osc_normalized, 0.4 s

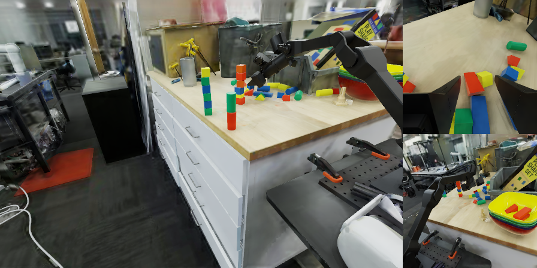R 654 -15 68, 74 32 -59, 51 -84 18, 53. Camera -100 582 295, 82 -34 -47, -42 -91 -7

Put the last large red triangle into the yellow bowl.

[-0.059, -0.034, -0.110, 0.023, 0.075, -0.017, -0.36]
